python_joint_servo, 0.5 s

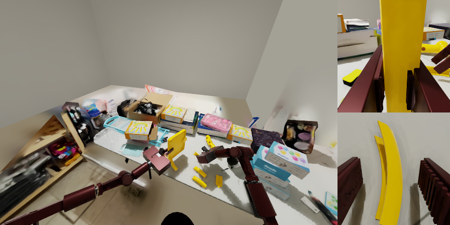R joints 130 -78 -97 -83 31 78 -23, 650 -230 34, 56 33 -76, 51 -86 1, 43. L joints 45 72 -18 -77 100 14 -145, 618 -17 129, 68 -73 0, -73 -68 0, 11. Base. Camera 95 -1 705, 87 0 -50, 0 -100 1
right.servo_j([2.261, -1.355, -1.694, -1.448, 0.550, 1.359, -0.398])
right.gripper.move(0.043)
left.servo_j([0.779, 1.255, -0.319, -1.335, 1.749, 0.239, -2.532])
left.gripper.move(0.011)
base.move(0.000, 0.000, 0.000)

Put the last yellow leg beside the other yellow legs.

right.servo_j([2.053, -1.414, -1.740, -1.743, 0.483, 1.254, -0.286])
right.gripper.move(0.054)
left.gripper.move(0.000)
